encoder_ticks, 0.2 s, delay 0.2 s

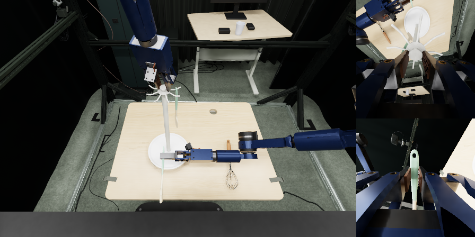R joints -42 74 -61 30 -51 98, 328 58 202, 0 100 1, 31 0 -95, 13. L joints -29 66 -76 74 -80 -52, 447 48 452, 29 -11 -95, 35 94 0, 26. Torso joints 23. Base. Camera 24 1 803, 64 0 -77, 0 -100 -1
1574,2888,1353,2389,1472,3158,13,1715,2797,1181,2895,1140,1458,26,23,0,0,2048

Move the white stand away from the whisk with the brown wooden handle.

1574,2888,1353,2389,1472,3158,0,1719,2744,1121,2899,1144,1452,0,23,0,0,2048
